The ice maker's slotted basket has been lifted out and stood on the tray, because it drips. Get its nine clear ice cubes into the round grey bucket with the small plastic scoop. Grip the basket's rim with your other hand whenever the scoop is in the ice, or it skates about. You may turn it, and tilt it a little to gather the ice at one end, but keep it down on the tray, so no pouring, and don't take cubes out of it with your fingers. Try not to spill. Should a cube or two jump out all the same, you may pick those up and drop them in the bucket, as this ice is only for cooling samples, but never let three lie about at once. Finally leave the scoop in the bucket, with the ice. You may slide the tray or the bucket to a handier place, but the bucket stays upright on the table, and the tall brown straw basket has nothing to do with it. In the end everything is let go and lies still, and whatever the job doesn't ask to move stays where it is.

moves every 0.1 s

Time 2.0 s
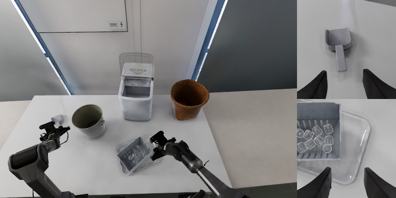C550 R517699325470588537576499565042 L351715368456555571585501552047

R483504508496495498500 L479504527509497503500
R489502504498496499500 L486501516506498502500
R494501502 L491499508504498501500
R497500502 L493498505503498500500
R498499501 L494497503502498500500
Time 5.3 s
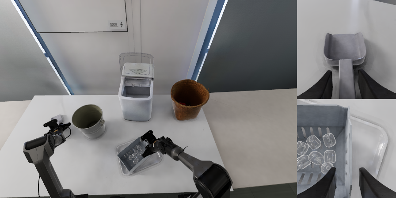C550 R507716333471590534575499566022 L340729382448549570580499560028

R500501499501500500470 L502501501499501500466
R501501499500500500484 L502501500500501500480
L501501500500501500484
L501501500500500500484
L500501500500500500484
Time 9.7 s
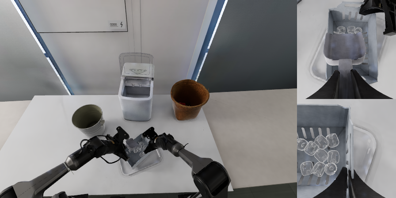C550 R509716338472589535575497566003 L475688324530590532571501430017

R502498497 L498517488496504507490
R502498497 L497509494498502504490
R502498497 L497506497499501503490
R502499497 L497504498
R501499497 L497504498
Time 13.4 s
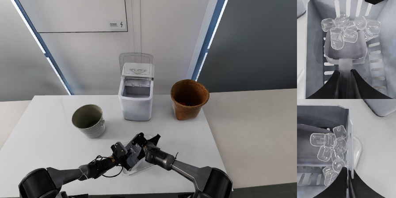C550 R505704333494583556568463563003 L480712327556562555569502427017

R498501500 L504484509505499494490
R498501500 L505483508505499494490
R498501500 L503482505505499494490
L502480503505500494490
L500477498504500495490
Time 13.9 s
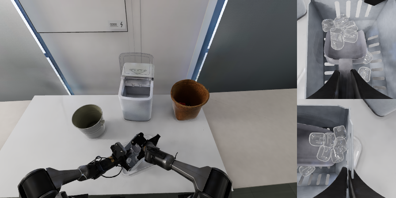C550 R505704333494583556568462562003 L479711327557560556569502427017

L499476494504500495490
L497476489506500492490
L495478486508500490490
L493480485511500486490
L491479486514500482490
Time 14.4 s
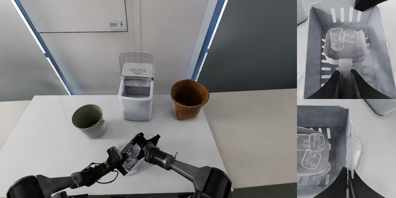C550 R505704333494583556569463562003 L476707321562552559568501427017

L489475488516499480490
L487472490517499480490
L487470492514498484490
L487467493511498487490
L489472495508498491490
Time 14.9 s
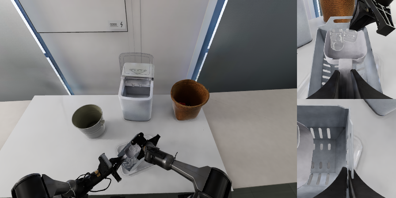C550 R505704333494583556569463562003 L472700315570530565568500427017

L491476497507499493490
L494482499505499495490
L497486501504499496490
L499489502504499497490
L499491502503499497490
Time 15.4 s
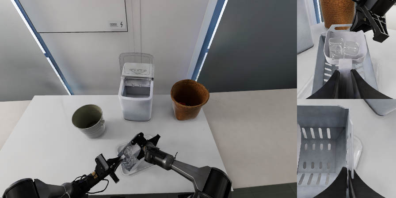C550 R505704333494583556569463562003 L470697313571526566568500427017

L499491502503499497490
L499491503503499497490
L499492503503499498490
L499494502
L499496502
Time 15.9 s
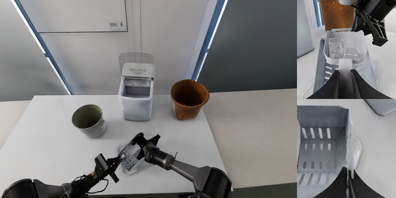C550 R505704333494583556569463562003 L470695314571523567568500427017

L499498501
hold
hold
hold
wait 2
L499501501
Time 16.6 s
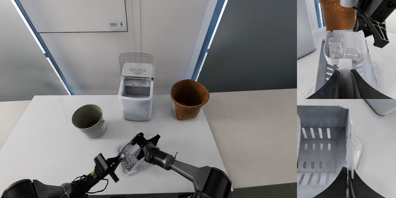C550 R505704333494583556569463562003 L470694314570523567569501428017

L498501502499499500490
R501501501499500501497 L493502509498496501490
R503503503498500502497 L488503514497493501490
R505507506494500505497 L478502525497487502490
R509511509491501507497 L472498534496483501490
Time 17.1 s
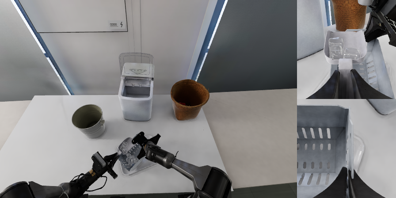C550 R505706334491585552571468563003 L464695319563525574576501435017

R512516512488501510498 L464490543498479500490
R513519513486500511498 L459483549499477499490
R513523513484500513498 L455477548500476499490
R513526512483500514497 L453473546501477498490
R512520512482499514497 L449472542501477499490
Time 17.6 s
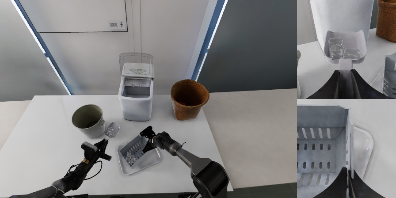C550 R509714339477592532576496565003 L445687337536523591593500464017

R511513512482498515497 L446471540501477499490
R510506511483498515497 L442474534499478500490
R510507507482499514497 L439476530497478501490
R508507504484500512497 L440484522495479501490
R507507503485500511497 L444491516493481501490
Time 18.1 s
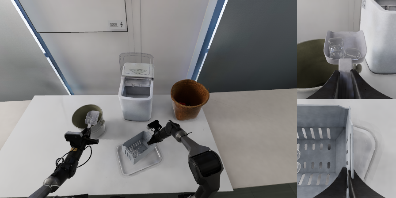C550 R512716344460591513574524563003 L419678348504525597600499496017

R505506500488499508497 L455496510492485501490
R504506499491499506497 L465498507493489501490
R502504497494499503497 L480498504495494501490
R502504496496499502497 L489498503498497501490
R501503496497499501497 L496497503
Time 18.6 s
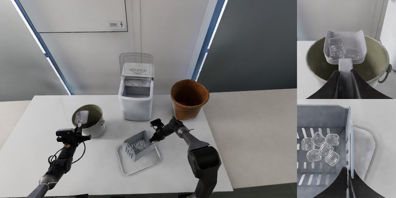C550 R513717346455589506573533560003 L408678349492532594600499509017

R501503495497499500497 L498496503
R501503495497499500497 L500496503
R501503495497499500497 L500496503
R501503495 L500496503
R501502495 L501496503
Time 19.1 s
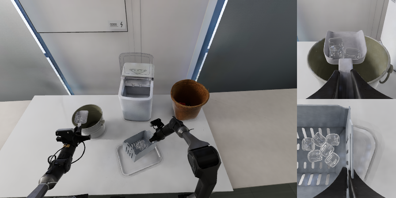C550 R513717346454589506572534560003 L408678350491532594600500509017

R501502496 L500497502
R500502496
R500502496
R500502496
R500502496
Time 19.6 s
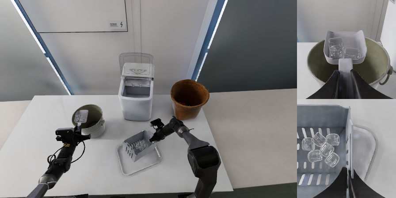C550 R513717345454589505572534560003 L408677350492532594600500509017

R500501497
R500501498
R500501498
R500501498
hold
L501501501498500500490
L502501502496500500490
L503504505488500500490
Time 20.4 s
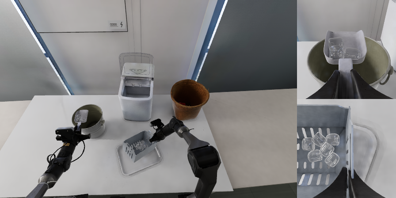C550 R513717345454589504572535560003 L407677351491534593600500509017

L505506507482501500490
L505506508475501500490
L505507508471501500490
L504512512466500500490
L503518515463500500490
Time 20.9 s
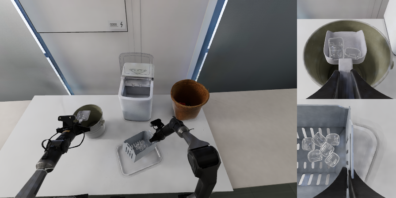C550 R513717345454589504572535560003 L408677356492564577600501509017

L503520516461500500490
L503519514461501500490
L503517512463501501490
L503516511464502500490
R500500499501500499497 L503515507470502500490
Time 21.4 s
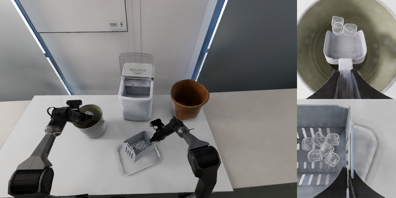C550 R513717345454589504572535560003 L408682365493592538600504509017

R499500499502500499497 L503514504475502500490
R499499497505500497497 L504511500483502500490
R498498496508500495498 L505509498489502500490
R496497495511499493497 L506504496494502501490
R496496494513499492497 L506499496498503501490
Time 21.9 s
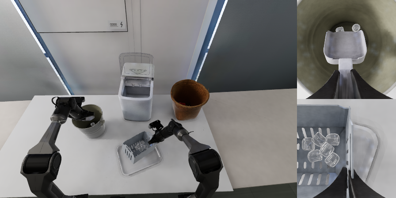C550 R512716343458590511574527561003 L408684366494597522600505508017

R496496494514499491497 L511482492504505504490
R496496493515499491497 L515467489510507507490
R496496494515499491497 L526450482517511508490
R496497494514499492497 L535441477521514508490
R496496495512500493497 L549453472519518504490
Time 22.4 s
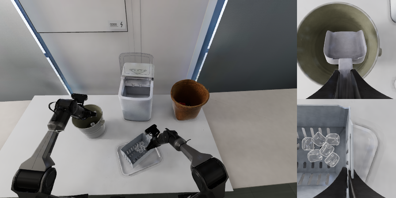C550 R511716340468591527575507566003 L417666362489591541599514496017

R497496496511500494497 L559466468515521501490
R498495498509500495497 L566487466509524498490
R499494499507500497497 L568500465505525496490
R499494500504500499497 L568511463501525495490
R499494502503499499497 L568517461499525494490
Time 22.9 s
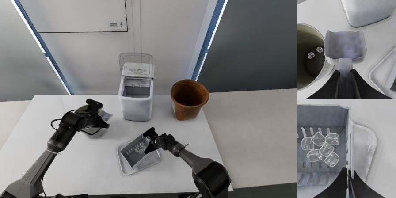C550 R510716338473590534576498565003 L443661349506585552594513467017

R499494503503498500497 L566524458497525494490
R500494504504499500497 L564529456496524494490
R500494504503498500497 L558537454494523496490
R499494504503498500497 L554543452493522497490
R499495503503498500498 L542551454491519501490
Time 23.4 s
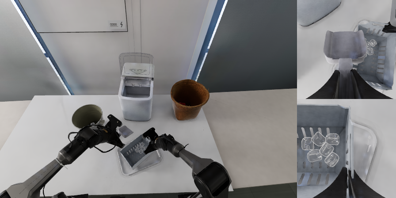C550 R510716337473590534576498565003 L468674333526587541579505439017

R499495503503498500498 L532557457491516503490
R499495503503498500497 L518554467492511505490
R499496503 L508551476493507507490
R499497502 L503536485495504506490
R499498502 L501524491496502504490
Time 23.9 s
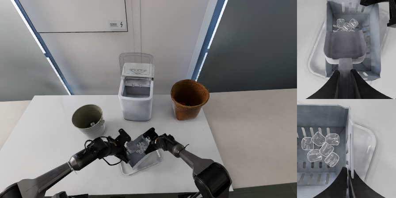C550 R510716337473590535575497566003 L475691323526592530571503429017

R499498502 L500514494498501502490
R499498502 L499510496
R499498502 L499509496
R499498502 L499508496
R499498502 L499508496
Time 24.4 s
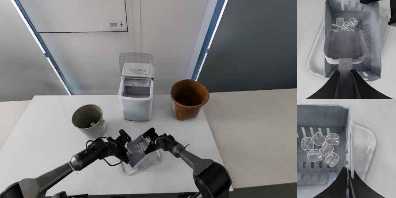C550 R510715337473590535575497566003 L475692323526592530571503429017

R499499502 L499508496
R499499502 L499507496
L500505498
L500503499
hold
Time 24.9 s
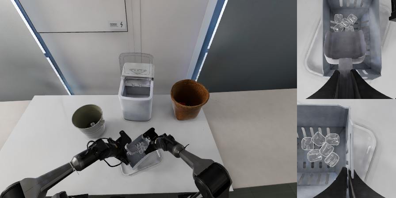C550 R510715337473589535575497566002 L475694322525592529570503429017

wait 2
R499498500501500499498 L499505498495501506490
R498496500 L497510496490501512490
R498495500502501497498 L497514496488501514490
R498494499503501497498 L498515496489501513490
R498493499503501496498 L500519499492501510490
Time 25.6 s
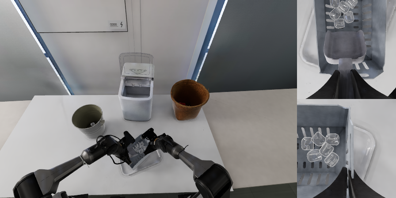C550 R509714337475589538574492567003 L474700321512598516569503428017

R498493498503501496498 L502522501494500508490
R498493498503502496498 L502520502497500504490
R498493497503502495498 L501516502
R498492497503502495498 L502507502504500495490
R498492496503503494498 L501502501508500491490
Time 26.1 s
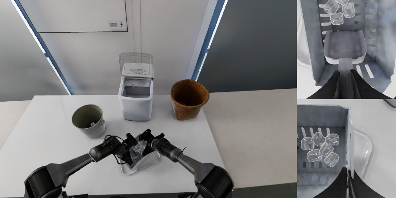C550 R508711336479587544572483567003 L475708321509599514569504427017

R498492495503503494498 L503501503513500484490
R498491495504503493498 L506500505517500479490
R498491495504503493498 L510501509520499477490
R498491495504503493498 L512500511520499477490
R498491494504503493497 L513499511518499479490
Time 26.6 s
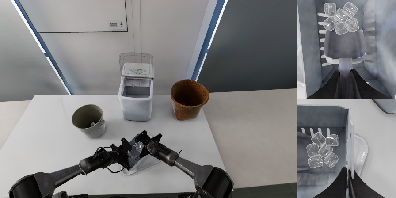C550 R505707335486585551571473565003 L476711322532588536569504428017

R498490494505503492497 L513497511516499480490
R498492494504503493497 L513495511514499482490
R499493495503503494498 L512495511512499484490
R501496497501504496498 L511494512511499485490
R503498498500504498498 L509494513511500485490
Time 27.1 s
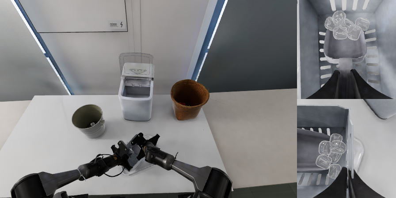C550 R504704333492582556568463564003 L480712325548572550570503429017

R503500499500504499498 L506491512511500486490
R503501499499504500498 L504488512510499487490
R503501499499504500498 L503487510508499490490
R503501499499504500498 L503488508506499493490
R502501499499503500497 L502490507504499495490
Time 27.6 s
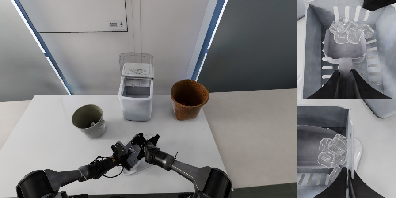C550 R504704333493582556568463563003 L481710327555561556570502429017

L501492506503499497490
L500493505502499498490
L500493504
L499492500
L498491497
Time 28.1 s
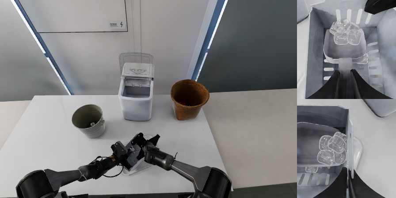C550 R504704333494582556569463562003 L480710328556560557571502429017

L496488492502500498490
L494487488
L493487484503501496490
L492488481504501494490
L490488480507501490490
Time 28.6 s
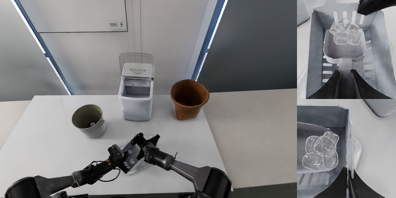C550 R504704333494582556569463562003 L478707322558556559570501429017

L489486481511501486490
L488482484514500482490
L487479486516500480490
L487476489514499483490
L487475490511499487490
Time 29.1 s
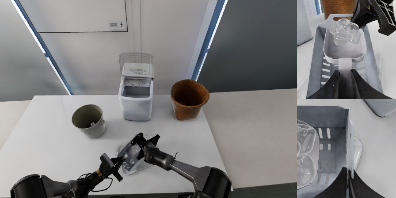C550 R504704333494582556569463562003 L473700315568532566570500428017

L489479493507499491490
L490484494504500495490
L494488496502500496490
L498492498
L499497499
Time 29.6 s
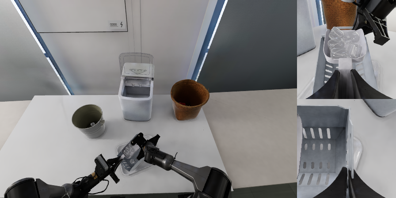C550 R504704333494582556569463562003 L470696313569524568570500428017

L500498499
L500498499
L499498499
L500498499
hold
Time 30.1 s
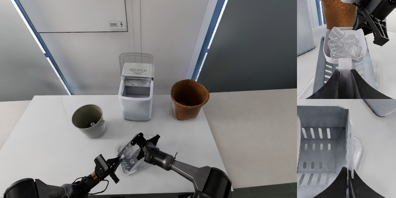C550 R504704333494582556569463562003 L470696313570524568570499428017

hold
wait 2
L499500501500499501490
L498500503
R501502501498500501498 L492501510500495502490
R503503503497501502497 L488501516499492502490
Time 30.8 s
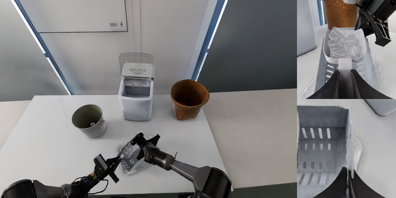C550 R505705333494583555570464562003 L469695314568525569571499430017

R506507507494500505497 L479498528499487502490
R507510510492499506497 L471494539499482502490
R509515513489499509497 L464485547500479501490
R510518515486499511498 L460479549501478501490
R511522516484498512497 L456474548502478500490
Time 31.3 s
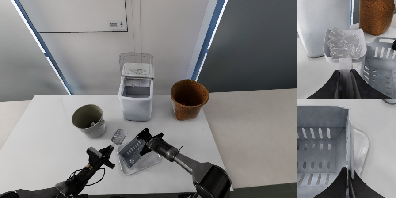C550 R508710336486590541575483564003 L454691329547526584588498452017

R511524515484498513498 L454472546502478500490
R510519514484497514497 L451470541502479500490
R509512514484497514497 L447469538501479501490
R508505513484498514497 L443473532499479502490
R509506510483499513497 L440476528497478502490
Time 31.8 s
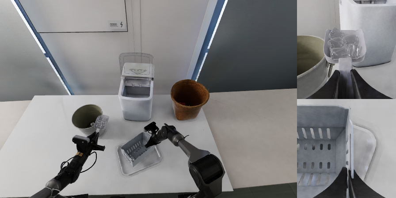C550 R511715342468593518575514564003 L431681344518525595598499482017

R508507508485499512497 L441484521494479502490
R507507506487499510497 L443490515493481502490
R506506503490499507497 L454494509493485501490
R505505502492499505497 L464496505494488501490
R503504500495499502497 L479496503496493501490
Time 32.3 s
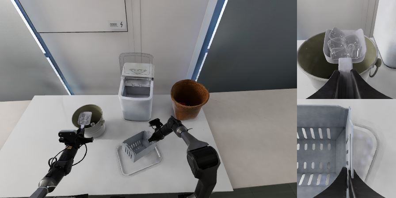C550 R512716345457590504573532560003 L412679347496535594600500505017

R502504499 L488495503498496501490
R502503498 L494495503
R502503497 L496494503
R502503497 L497493503
R502503497 L497493503
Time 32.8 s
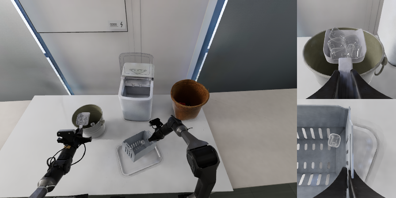C550 R512716345457590503573533560003 L410679347494537593600500507017

R502503497 L498493503
R502503498 L498493503
R502503498 L499494503
R502503498 L499497502
R502502498
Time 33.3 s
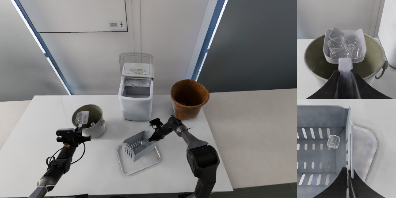C550 R512716345456590503573533560003 L409677348493536593600500507017

R501502498
R501502498
R501502498
R501502498 L500501501499500500490
R501501498 L500501503497500500490
R501501498 L500502508489500500490
L500503512482500500490
R500501499 L501507514474500501490
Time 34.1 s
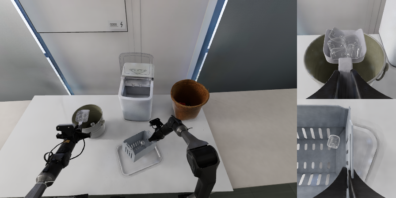C550 R513716345456590503573533560003 L409676351493545589600500508017

R500501499 L501510514470500501490
L501515515466500501490
L500519516463500500490
L500520516462500500490
L500519514462500500490
